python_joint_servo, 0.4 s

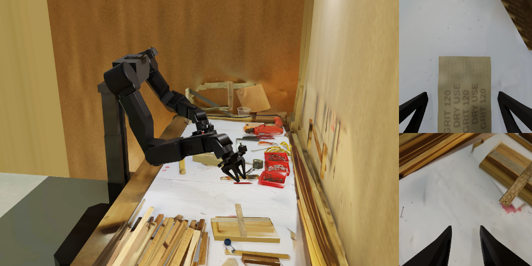R joints -28 9 -12 -78 7 -26 66, 544 -421 106, 53 -45 -72, -65 -76 0, 37. L joints 21 -38 -52 106 39 0 -63, 350 121 19, 28 -34 -90, -77 -64 0, 90. Camera 539 -1823 807, -11 93 -34, 99 12 0
right.servo_j([-0.492, 0.155, -0.206, -1.368, 0.119, -0.447, 1.156])
right.gripper.move(0.037)
left.servo_j([0.367, -0.655, -0.911, 1.852, 0.682, -0.007, -1.107])
left.gripper.move(0.090)

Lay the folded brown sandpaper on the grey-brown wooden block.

right.gripper.move(0.038)
left.servo_j([0.365, -0.654, -0.911, 1.852, 0.681, -0.007, -1.107])
left.gripper.move(0.084)
